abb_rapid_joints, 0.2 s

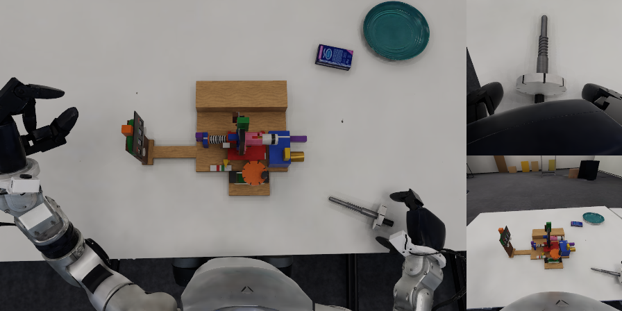R joints 48 -51 -29 -24 -12 19 17, 189 -320 59, 26 47 -84, 94 -32 11, 84, tips -23 32 119, -27 132 119, -53 46 56. L joints -19 51 30 -3 -11 10 -17, 317 262 391, 59 -79 -15, 46 18 87, 24, tips 7 67 123, 13 107 122, 51 52 62. Camera 147 23 832, 22 1 -98, 3 -100 0
T_ROB_R: MoveAbsJ [47.8,-51.0,-29.1,-23.6,-12.0,18.6,16.5], vmax, fine, tool0;
T_ROB_R: g_MoveTo 84.1;
T_ROB_R: Set_thumb [-23.4,32.4,118.7];
T_ROB_R: Set_index [-26.9,132.3,118.8];
T_ROB_R: Set_middle [-52.6,46.4,55.8];
T_ROB_L: MoveAbsJ [-19.2,50.6,29.6,-3.3,-11.2,9.7,-16.6], vmax, fine, tool0;
T_ROB_L: g_MoveTo 24.1;
T_ROB_L: Set_thumb [7.3,67.2,123.4];
T_ROB_L: Set_index [12.6,106.6,121.5];
T_ROB_L: Set_middle [50.8,52.1,61.7];

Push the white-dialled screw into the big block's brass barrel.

T_ROB_R: MoveAbsJ [47.3,-50.4,-27.6,-22.9,-12.7,18.6,15.5], vmax, fine, tool0;
T_ROB_R: g_MoveTo 80.1;
T_ROB_R: Set_index [-27.0,132.7,118.8];
T_ROB_L: g_MoveTo 30.1;
T_ROB_L: Set_thumb [7.0,68.0,123.2];
T_ROB_L: Set_index [12.5,106.2,121.4];
